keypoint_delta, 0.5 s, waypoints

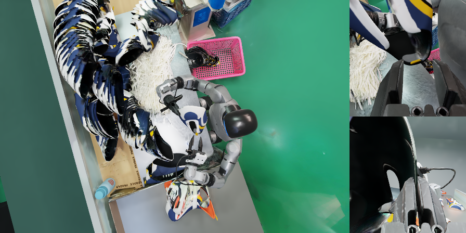R 13 943 49, 47 -56 -69, -87 -14 -48, 3. L 104 1023 -69, 19 24 95, 96 16 -23, 32. Camera 1322, 0 100 4, 100 0 0

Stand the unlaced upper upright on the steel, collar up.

R500500500496500498504501502 L507499514529490488534483500
